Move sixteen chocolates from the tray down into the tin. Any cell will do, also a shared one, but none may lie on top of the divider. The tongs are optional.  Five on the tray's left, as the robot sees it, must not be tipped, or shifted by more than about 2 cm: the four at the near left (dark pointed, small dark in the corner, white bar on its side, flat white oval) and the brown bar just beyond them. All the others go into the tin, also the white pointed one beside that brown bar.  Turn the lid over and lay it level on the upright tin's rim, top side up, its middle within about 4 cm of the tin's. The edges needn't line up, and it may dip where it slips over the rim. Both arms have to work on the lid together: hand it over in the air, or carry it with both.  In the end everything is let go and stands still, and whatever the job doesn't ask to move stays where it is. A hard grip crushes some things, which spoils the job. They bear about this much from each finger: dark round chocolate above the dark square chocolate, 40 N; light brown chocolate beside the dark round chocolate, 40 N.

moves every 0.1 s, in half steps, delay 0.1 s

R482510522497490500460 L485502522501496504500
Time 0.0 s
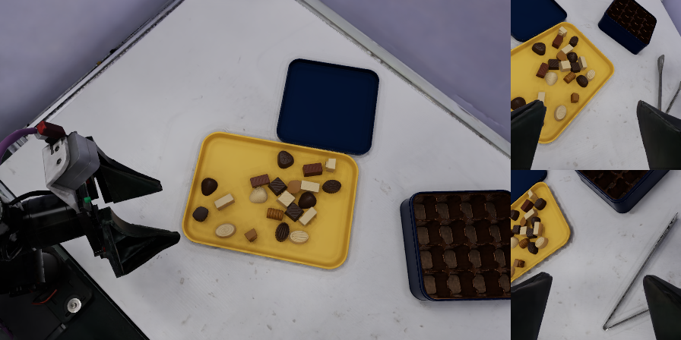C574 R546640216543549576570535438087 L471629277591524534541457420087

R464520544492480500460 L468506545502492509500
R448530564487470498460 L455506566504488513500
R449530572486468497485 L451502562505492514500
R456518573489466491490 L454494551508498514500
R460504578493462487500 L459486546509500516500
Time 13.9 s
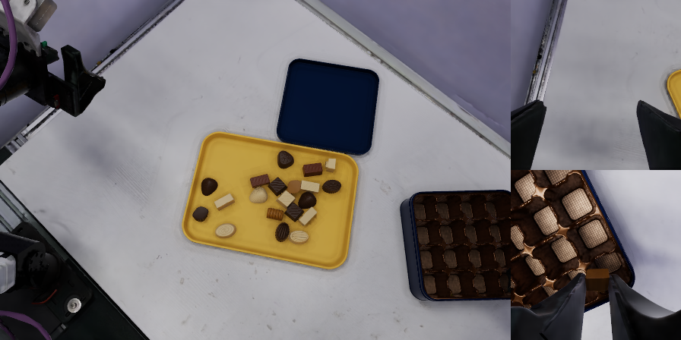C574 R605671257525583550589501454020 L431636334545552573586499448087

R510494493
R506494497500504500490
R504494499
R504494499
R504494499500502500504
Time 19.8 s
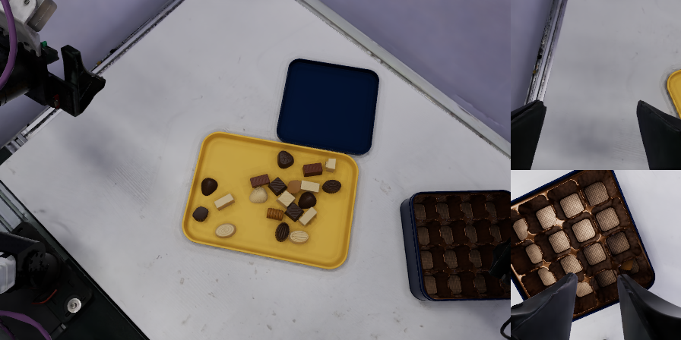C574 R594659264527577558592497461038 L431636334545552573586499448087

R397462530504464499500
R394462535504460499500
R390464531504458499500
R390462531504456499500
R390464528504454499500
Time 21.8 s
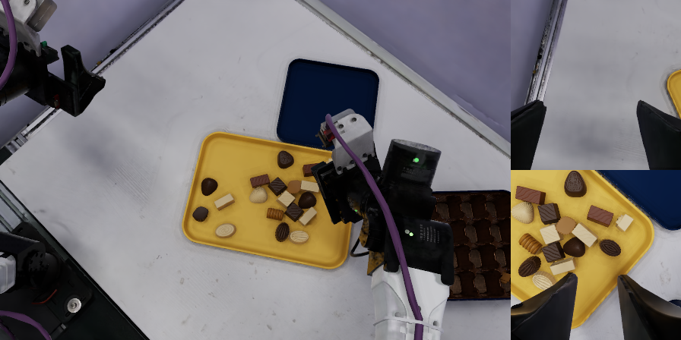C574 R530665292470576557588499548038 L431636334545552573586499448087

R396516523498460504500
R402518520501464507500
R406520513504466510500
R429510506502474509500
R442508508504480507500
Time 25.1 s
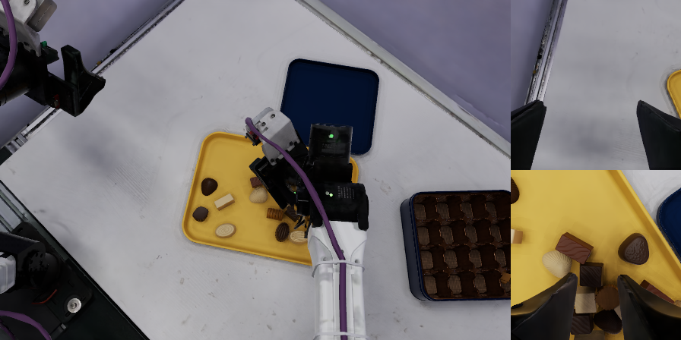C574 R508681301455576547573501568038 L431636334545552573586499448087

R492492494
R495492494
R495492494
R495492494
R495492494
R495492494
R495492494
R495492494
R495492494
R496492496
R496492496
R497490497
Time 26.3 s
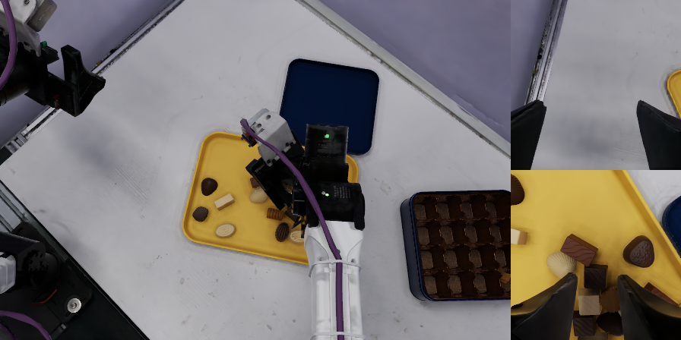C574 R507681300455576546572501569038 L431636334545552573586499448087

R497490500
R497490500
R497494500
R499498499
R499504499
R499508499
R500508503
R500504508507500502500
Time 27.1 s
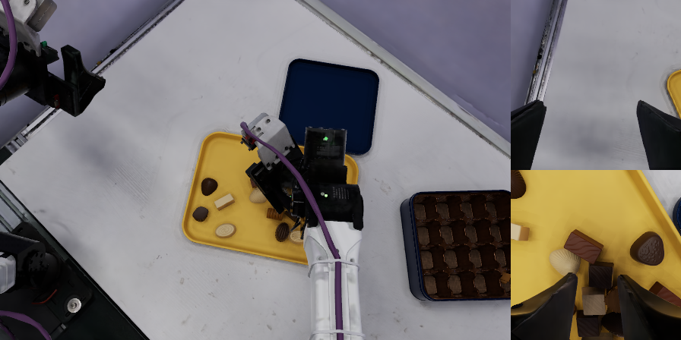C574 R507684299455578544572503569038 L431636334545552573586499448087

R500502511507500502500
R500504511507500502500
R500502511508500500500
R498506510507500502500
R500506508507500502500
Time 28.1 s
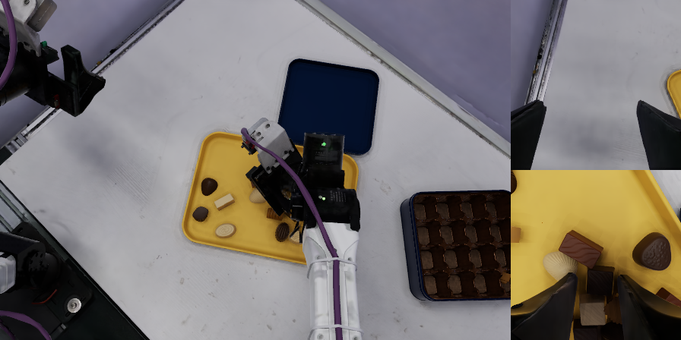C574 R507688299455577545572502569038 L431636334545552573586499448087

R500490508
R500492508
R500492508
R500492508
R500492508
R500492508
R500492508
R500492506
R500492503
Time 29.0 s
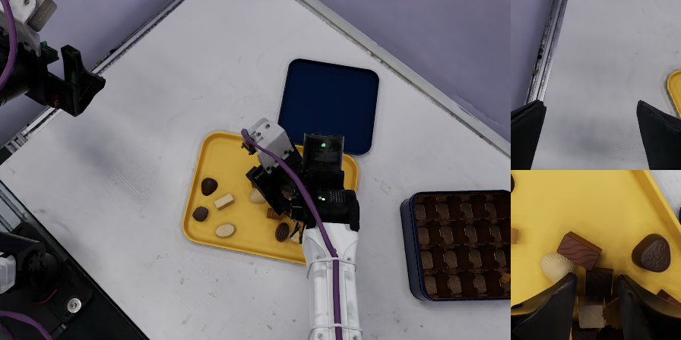C574 R507688299455577546572501569038 L431636334545552573586499448087

R500492503
R500492500
R500492500
R500492500
R501492499
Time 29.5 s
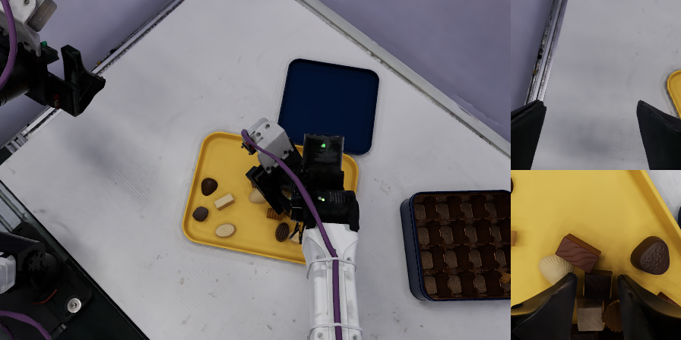C574 R506688300454576546572501570038 L431636334545552573586499448087

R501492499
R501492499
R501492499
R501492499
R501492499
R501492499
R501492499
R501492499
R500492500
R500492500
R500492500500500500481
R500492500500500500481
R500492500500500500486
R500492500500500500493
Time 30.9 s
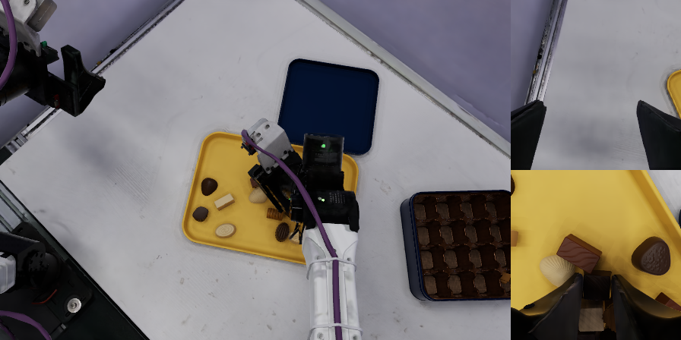C574 R506688300454576546572501570027 L431636334545552573586499448087

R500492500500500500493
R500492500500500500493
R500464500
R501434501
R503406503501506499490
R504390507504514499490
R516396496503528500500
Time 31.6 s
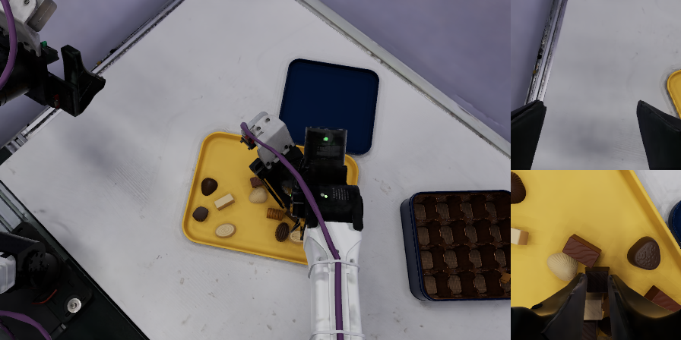C574 R506680300454576546572501570018 L431636334545552573586499448087

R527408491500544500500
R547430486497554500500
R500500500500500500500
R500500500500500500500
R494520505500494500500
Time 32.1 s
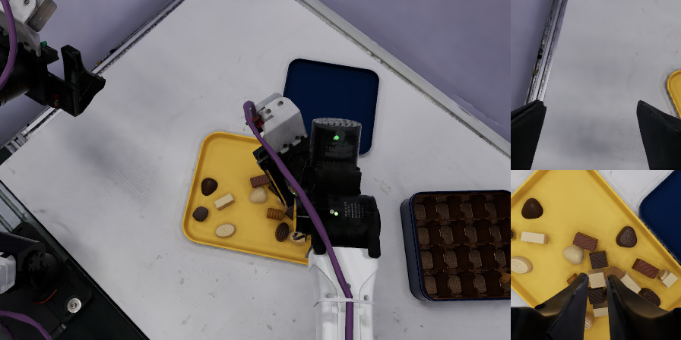C574 R508662298460573555581500559017 L431636334545552573586499448087

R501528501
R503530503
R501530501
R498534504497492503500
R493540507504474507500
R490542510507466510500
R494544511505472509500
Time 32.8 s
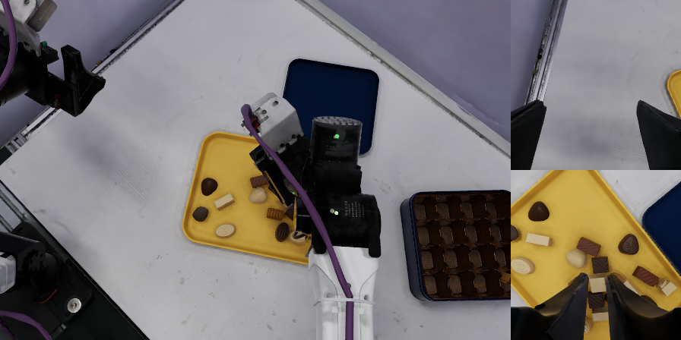C574 R506661298455571554576500565017 L431636334545552573586499448087

R502548511501484504500
R505548509497492503500
R504544510497494500500
R505546509
R507546510
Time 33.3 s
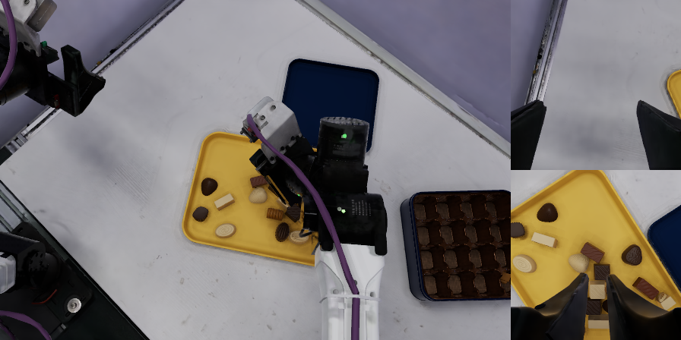C574 R505661298448567552570499571017 L431636334545552573586499448087

R508546509
R508546509
R508546509
R508546509494500500500
R508546509494500500500
R507546510494500500500
R508546509494500500500
R508546509494500500500
R508546509494500500500
R508546509494500500500
R508546509494500500500
R508542509
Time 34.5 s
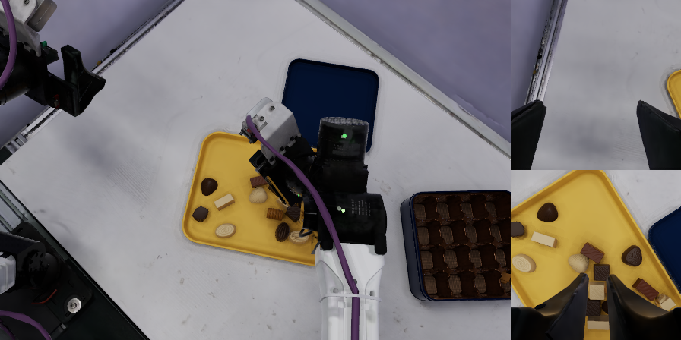C574 R505662299447568551569500572017 L431636334545552573586499448087

R507528507
R505506509
R502488509
R500484508
R498486507
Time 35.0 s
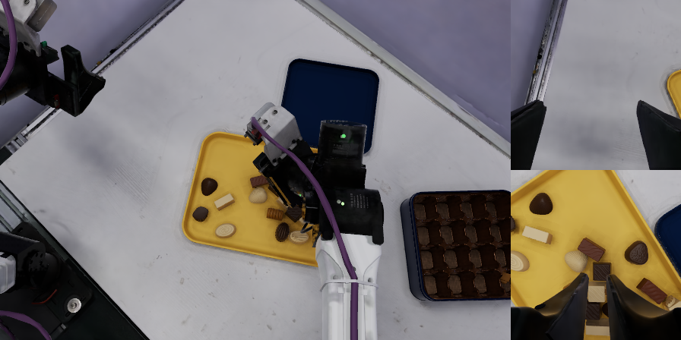C574 R506668299447569549570502572017 L431636334545552573586499448087

R500488506
R500488506
R500488506
R498506507501500499520
R498522507499500496520
R498534507496500493515
R498542504495500491500
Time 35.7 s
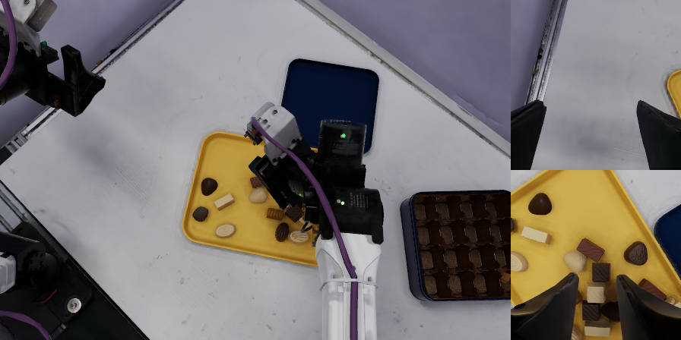C574 R506669299447570549569503572036 L431636334545552573586499448087

R498530504496502490500
R500522503496502490500
R500518503498502489500
R497518503498500491500
R496522501498500491500
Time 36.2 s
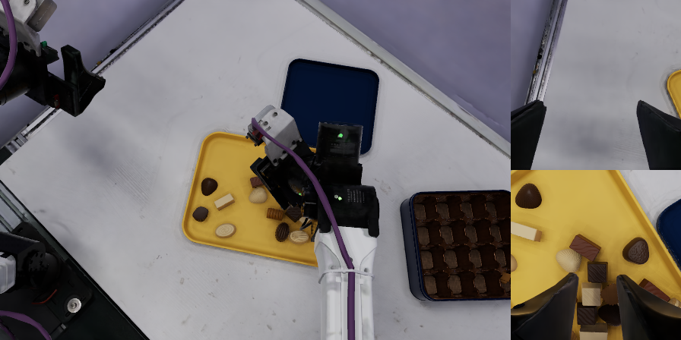C574 R507674300449572547570502571036 L431636334545552573586499448087

R493522501496500493500
R492516500498500491500
R492514500498500491500
R492514500498500491500
R492514500497500494500
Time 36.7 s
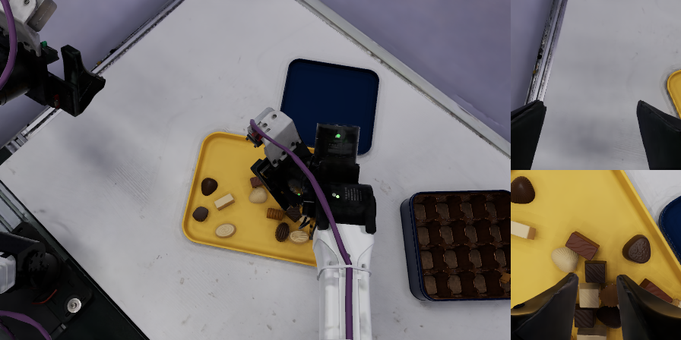C574 R508677300451574546570502571036 L431636334545552573586499448087

R492516500497500494500
R492514500497500494500
R492510500
R490506501
R490504501
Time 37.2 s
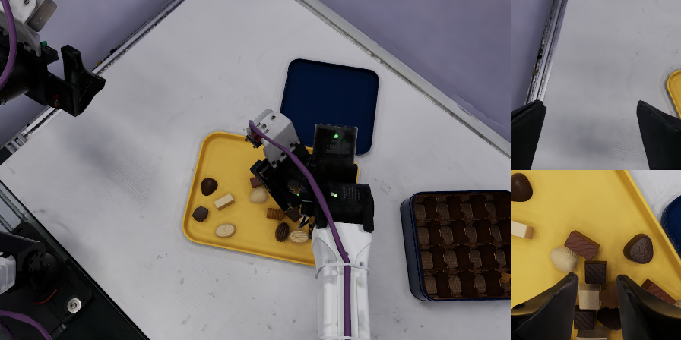C574 R508679299451575546570502571036 L431636334545552573586499448087

R490504501
R490504501
R490502501
R492502500
R494502500
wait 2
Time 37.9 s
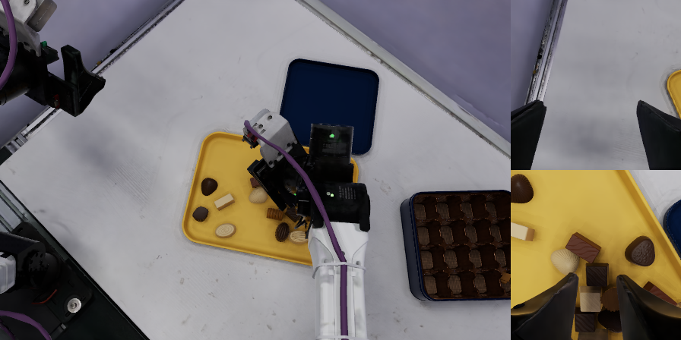C574 R507679300452575545570502571036 L431636334545552573586499448087

R497502500
hold
R496502498
R497502497
hold
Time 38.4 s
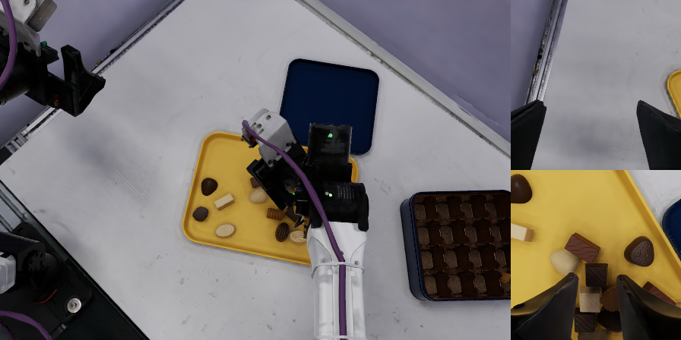C574 R507679300453576546570501571036 L431636334545552573586499448087

R497502497
R497502497
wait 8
R500506497
R500510497
R500516497
R500520497
R501520501
R501518504
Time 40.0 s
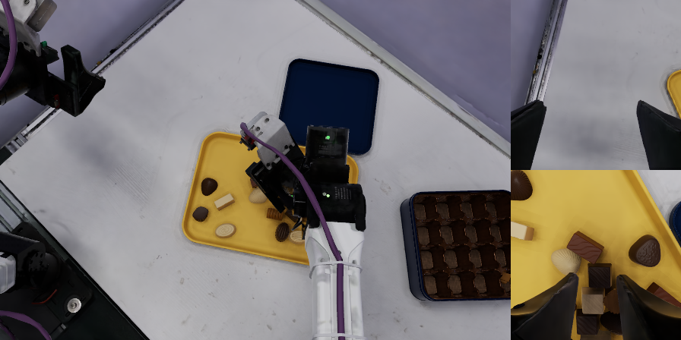C574 R506682299453576544570502571036 L431636334545552573586499448087

R500516506
R500518506
R500520503
R501518504
R500516506
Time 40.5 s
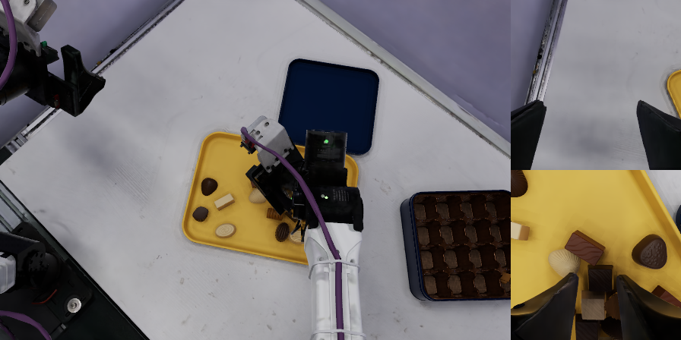C574 R506684299453576544570502571036 L431636334545552573586499448087

R501516504
R501516504
R500516503
R500512503
R501512501
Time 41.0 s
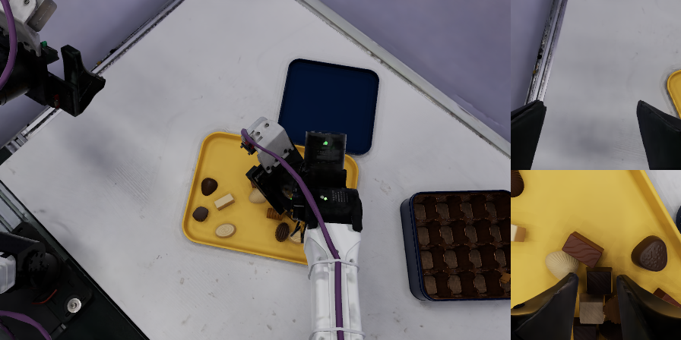C574 R506685299453576545570501571036 L431636334545552573586499448087

R500512500
R500512500
R500512500
R500512500
R500510500
R500510500
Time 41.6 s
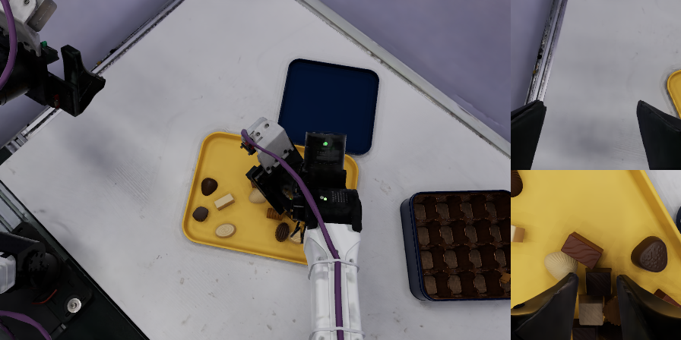C574 R506686299453576545570501571036 L431636334545552573586499448087

R501508501
R501506501
R500508500
R500508500
R500508500
R500508500
R500508500
R500508500
R500506500
R500504500
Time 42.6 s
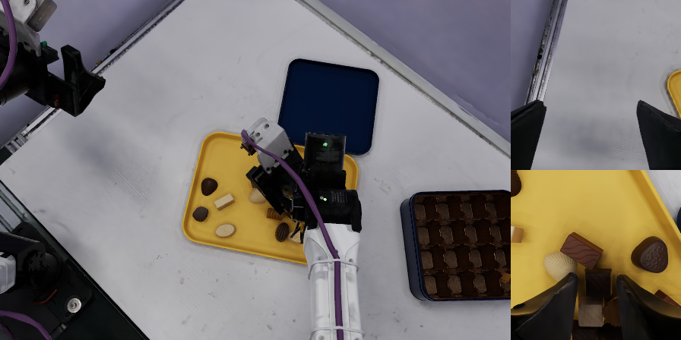C574 R506686299453576545570501571036 L431636334545552573586499448087

hold
hold
hold
R500500500500500500483
R500500500500500500483
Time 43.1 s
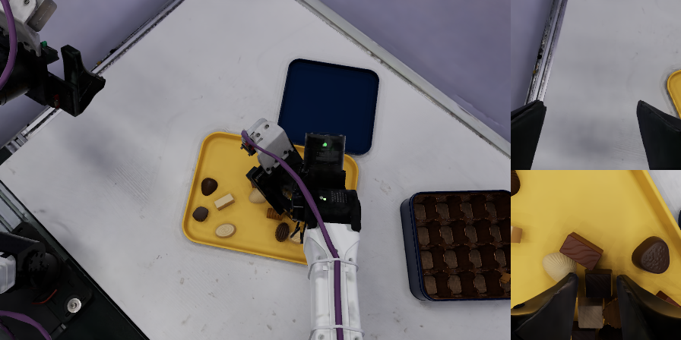C574 R506687299453576545570501571034 L431636334545552573586499448087

R500500500500498500487
R500500500500500500494
R500500500500500500494
R500500500500500500494
R500500500500498500504
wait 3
R500470500
R500440500
R500412500500506500500
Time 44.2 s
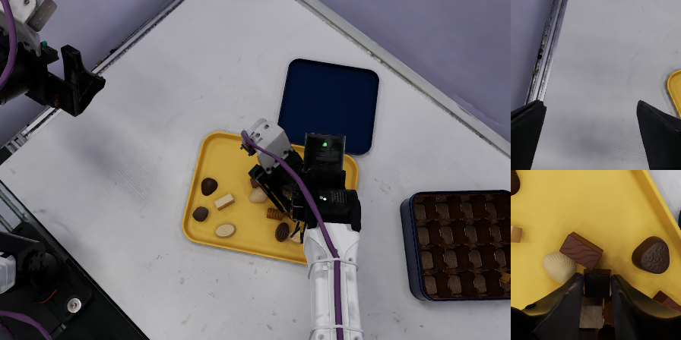C574 R506687299453576545570501572025 L431636334545552573586499448087

R501390501501514501500
R513390491500530503500
R525384485500544503500
R542380480504554502500
R556376481510560502500
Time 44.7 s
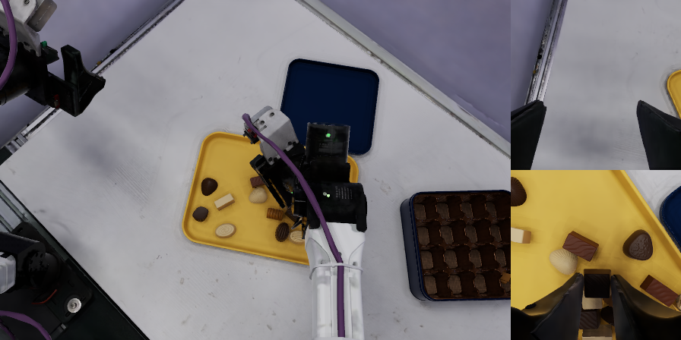C574 R508678299458578547577503564025 L431636334545552573586499448087

R570390484513564502500
R577406492514566501500
R587422494514568501500
R589432494516568499500
R588432492516568499500
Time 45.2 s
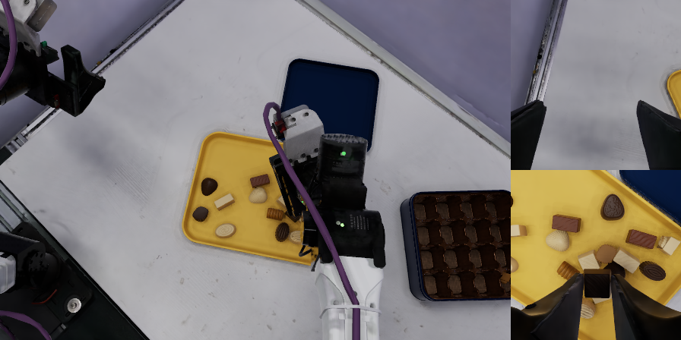C574 R516669293476579557593502536025 L431636334545552573586499448087

R584424493520568498500
R584418496521568497500
R584418493521568497500
R584420493521568497500
R584426488519570496500
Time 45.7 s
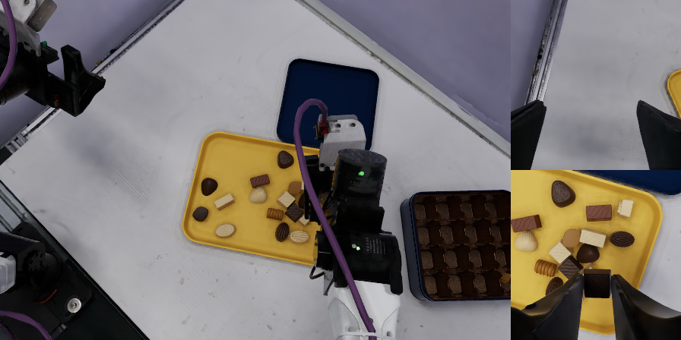C574 R527666290498578562600500503025 L431636334545552573586499448087

R584430485519570496500
R584430482519570496500
R584430479519570494500
R586428478519572494500
R587430474519572494500
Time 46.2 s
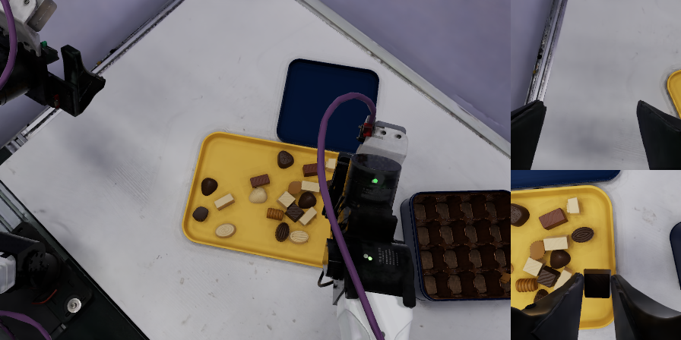C574 R538664287521577560595498469025 L431636334545552573586499448087

R587430471516572494500
R589432467516572494500
R592430467516572491500
R592438467516572491500
R592448464513572491500
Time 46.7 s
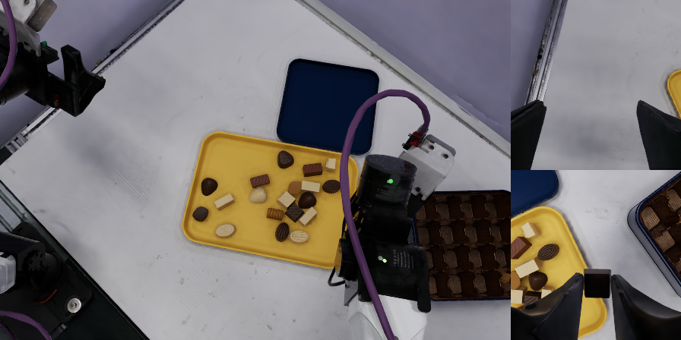C574 R549661284543575551578497438025 L431636334545552573586499448087

R593462463510572490500
R594478460507572490500
R595496456503572492500
R595504450502572493500
R591512451503570492500
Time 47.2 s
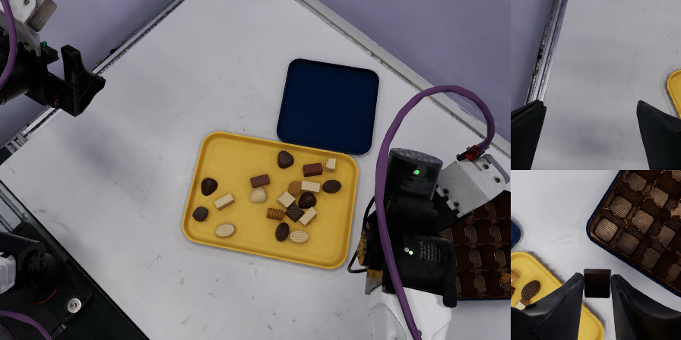C574 R561659280560572535552498414025 L431636334545552573586499448087

R584520452503566489500
R561510460503550489500
R548512469503542489500
R539508475503534489500
R536498480506528489500
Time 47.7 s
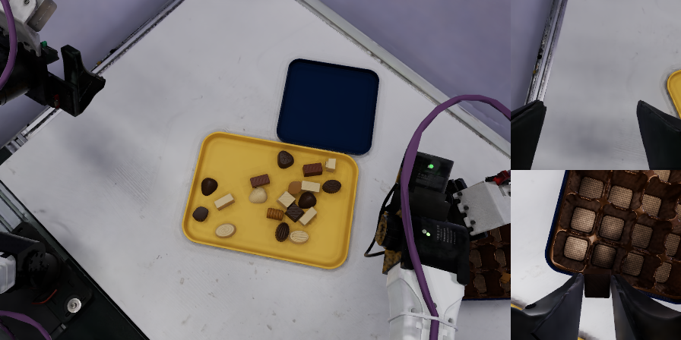C574 R570668276567572516527497404025 L431636334545552573586499448087

R535502482503522489500
R535500482503518489500
R532500481502516490500
R530508483502514490500
R529510484502512490500
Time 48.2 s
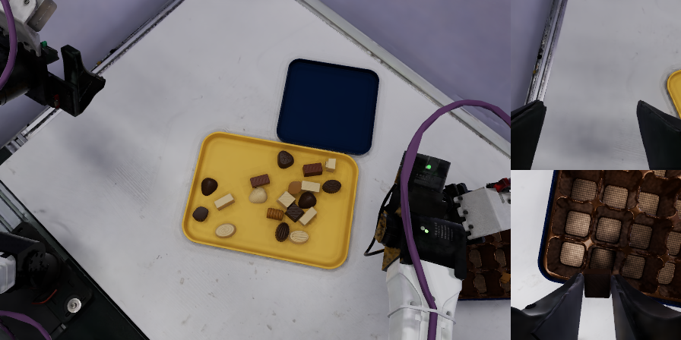C574 R571671275568572513521498402025 L431636334545552573586499448087

R529508484502512490500
R527504486502512490500
R526506484500512492500
R525508483500510492500
R523512481499510493500
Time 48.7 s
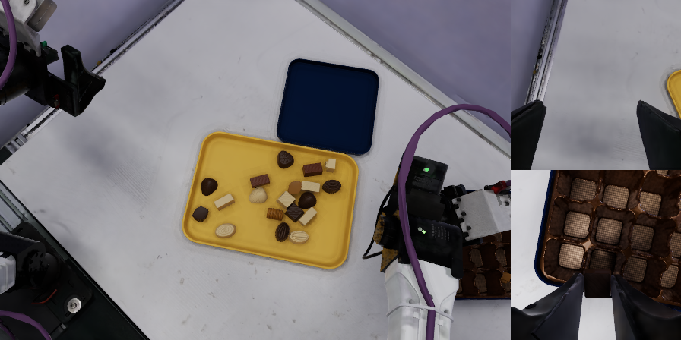C574 R572672276570571514520499402025 L431636334545552573586499448087

R522512480497510494500
R518510478496510496500
R516510477494508497500
R516510477496508496500
R516510477496508496500
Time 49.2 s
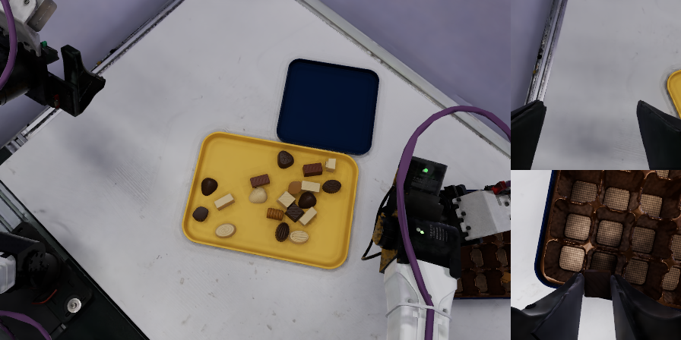C574 R573673276571569514519500402025 L431636334545552573586499448087

R516510477494508497500
R515508475494508500500
R512508475494508500500
R512508475494508500500
R512508475494508500500
R512508475494508500500
R512508475494508500500
R512508475494508500500
R512508475494508500500
R512508475494508500500
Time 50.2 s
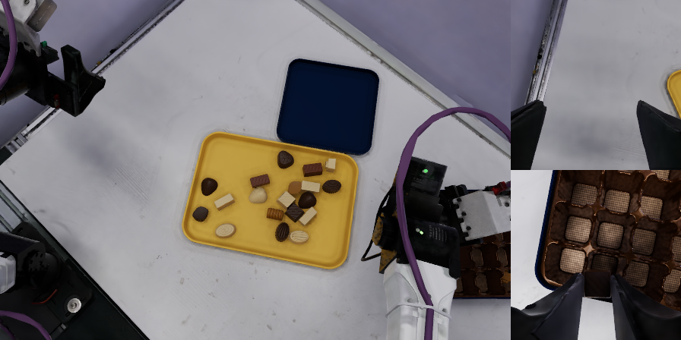C574 R573673276572568514518501402025 L431636334545552573586499448087

R509506478493506498500
R506500486496504498500
R503492497
R501492499
R501492499
R501492499
R501492499
R503492500
R501492499
R501492499
R507492507
R512492513499502496500
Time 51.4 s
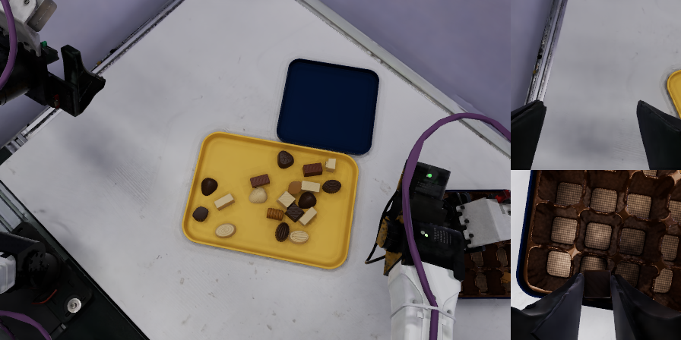C574 R575675273571569510516498401025 L431636334545552573586499448087

R515492516
R514492515
R510490510
R507490507
R507490507
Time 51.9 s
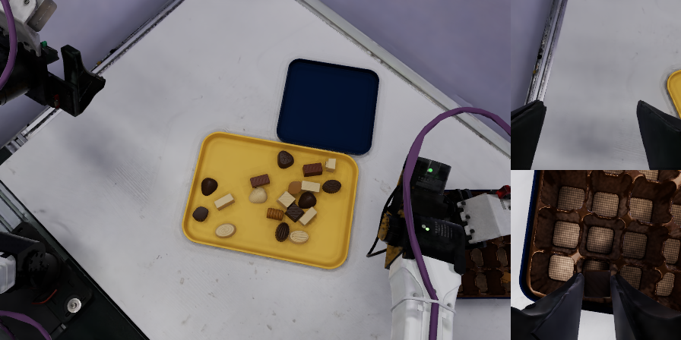C574 R576675274572569509515497401025 L431636334545552573586499448087

R505492506
R504496504
R505500506
R507502507
R507506507
R507508507
R507510507
R507514507
R505514506
R505514506
R505506509
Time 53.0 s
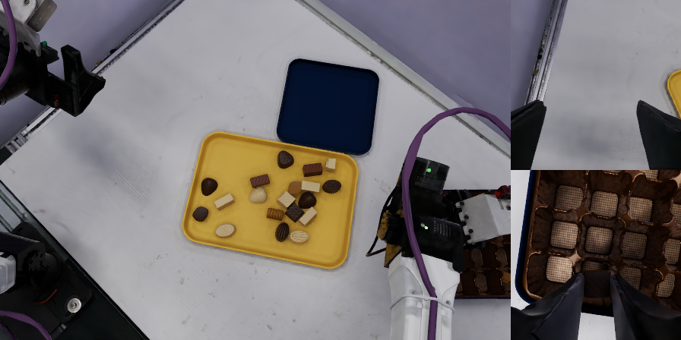C574 R576677274572569508515495401025 L431636334545552573586499448087

R505498512506502497500
R505498512507502499500
R507496513507502499500
R507494513507500499500
R507494513507500499500
